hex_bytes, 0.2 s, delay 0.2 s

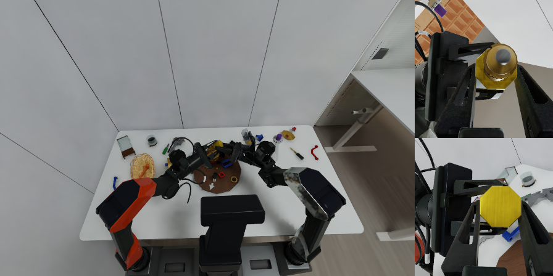R 34 599 427, -93 -7 37, 29 49 82, 33. L 27 597 426, 79 -5 61, -48 -66 57, 33. Camera 831, -2 79 62, 100 2 0

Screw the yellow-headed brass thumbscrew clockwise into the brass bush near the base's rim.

7F180C802800800800FFF80C8027A68017F67EA84E
